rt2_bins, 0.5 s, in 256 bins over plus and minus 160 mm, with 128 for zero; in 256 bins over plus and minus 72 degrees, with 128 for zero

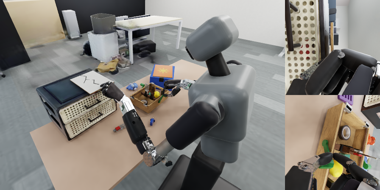R 319 -103 98, 54 40 -74, 74 18 64, 0, tips 24 38 155, 9 46 145, -2 34 79, -16 33 80, -26 24 71. L 519 218 248, 98 18 2, -2 -1 100, 4, tips -24 36 156, -10 49 145, 2 34 81, 17 33 81, 27 23 72. Camera -56 613 679, 49 -64 -59, -80 -61 0

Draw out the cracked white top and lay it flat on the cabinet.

0 128 128 128 128 128 128 255 128 128 128 128 128 128 128 128 128 128 128 128 128 128 128 128 128 122 128 128 128 255 128 128 128 128 128 128 128 128 128 128 128 128 128 128 128
